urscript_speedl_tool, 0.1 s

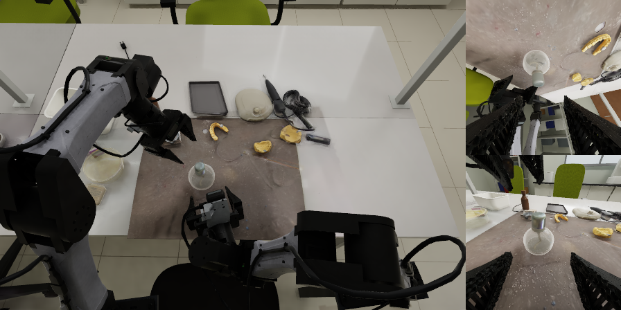R -59 667 235, -28 23 93, 96 0 28, 90. L -116 579 323, 50 85 -15, 46 -12 88, 64. Camera 714, 0 88 47, 100 0 0

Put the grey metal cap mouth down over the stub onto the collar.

halt
